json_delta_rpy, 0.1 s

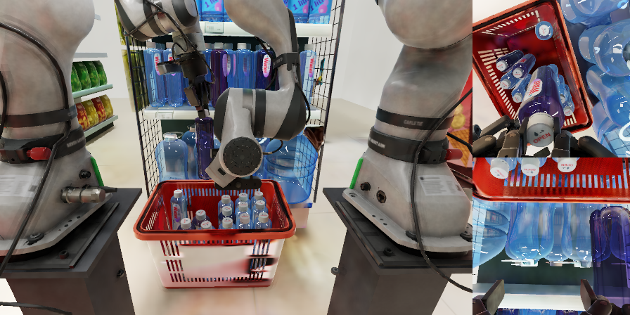R 300 -20 447, 93 1 -35, -2 100 -2, 89. L 345 81 561, -6 -17 -98, 94 -34 0, 31. Camera -424 -3 735, 92 -2 -39, -2 -100 1

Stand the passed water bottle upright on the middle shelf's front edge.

{"left": {"position": {"x": 0.6, "y": -16.9, "z": -0.3}, "rotation": {"roll": 0.0, "pitch": 0.0, "yaw": 3.0}, "grip": 0.00}}
